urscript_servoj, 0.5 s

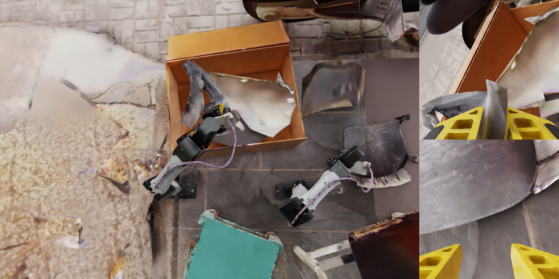R joints -48 58 46 -46 13 54, 144 -528 153, 19 -54 -82, -92 19 -33, 41. L joints -47 92 122 -59 -18 33, 319 47 445, 80 -39 -46, -60 -52 -61, 14. Camera 13 11 1443, 18 8 -98, 1 -100 -8
servoj([-0.8455, 1.0077, 0.8093, -0.8016, 0.2191, 0.9466]) # right
rq_move(145) # right
servoj([-0.8144, 1.6019, 2.1319, -1.0334, -0.3209, 0.5753]) # left
rq_move(218) # left

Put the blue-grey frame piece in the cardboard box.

servoj([-0.8979, 0.9410, 0.6536, -0.6919, 0.4088, 1.0779]) # right
rq_move(144) # right
servoj([-0.8195, 1.7094, 2.0379, -1.0169, -0.3668, 0.4136]) # left
rq_move(255) # left
